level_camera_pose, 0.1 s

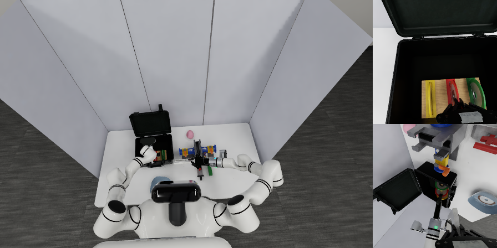R 6 1128 483, -88 41 23, 5 58 -81, 10. L -251 1279 589, -5 93 36, 99 0 13, 3. Camera 1376, -1 83 56, 100 2 0
R501782371412541523505558419010 L437820397495593536599500513003

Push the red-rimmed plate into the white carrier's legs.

R501782371412541523505558419000 L437816397495593536599500514000
